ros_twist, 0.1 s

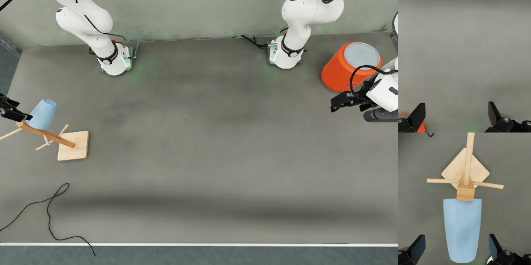R 484 -661 378, -12 11 -99, -65 -76 0, 89. L 542 489 440, -5 -2 -100, 0 -100 2, 89. Camera 820 42 1047, -33 -4 -94, 1 100 -5

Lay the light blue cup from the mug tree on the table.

right_twist: {linear: {x: -0.014, y: 0.006, z: -0.098}, angular: {x: 0.00, y: 0.00, z: 0.00}}
right_gripper: {position: 0.089}
left_twist: {linear: {x: 0.000, y: 0.000, z: 0.000}, angular: {x: 0.00, y: 0.00, z: 0.00}}
left_gripper: {position: 0.089}
